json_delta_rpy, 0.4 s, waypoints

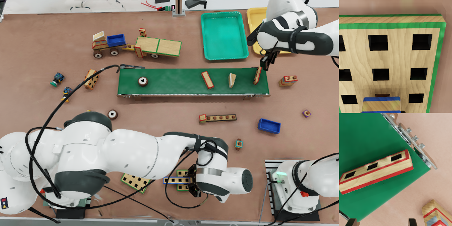R 490 -426 177, -20 -22 -95, 73 -68 0, 48. L -26 -34 45, -1 51 -86, -100 -1 0, 31. Camera -22 4 1024, 31 4 -95, 1 -100 -4

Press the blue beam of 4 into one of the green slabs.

{"right": {"position": {"x": -0.2, "y": -0.1, "z": 0.1}}, "left": {"position": {"x": 0.1, "y": -2.7, "z": -3.4}, "rotation": {"roll": -0.7, "pitch": 0.0, "yaw": -0.1}, "grip": 0.00}}
